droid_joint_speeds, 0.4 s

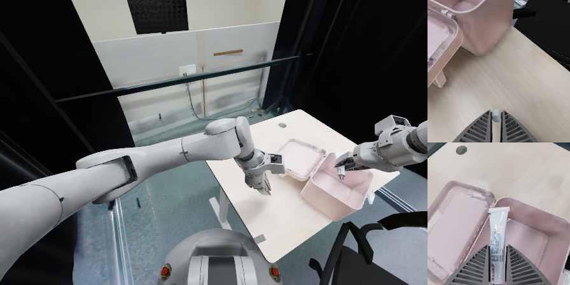R joints -131 -76 78 -122 141 -42 -57, 398 -434 173, 42 -5 -91, -35 -93 -11, 24. L joints 3 19 72 -114 4 66 -60, 358 -184 64, -3 -47 -88, -97 23 -9, 13. Base. Camera 53 25 628, 71 0 -70, 0 -100 0

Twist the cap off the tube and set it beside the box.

[-0.02, -0.04, 0.01, 0.03, -0.06, -0.06, -0.03, 0.84, -0.19, -0.10, 0.17, 0.15, -0.07, -0.04, 0.00, 0.93, 0.000, 0.000, 0.000]
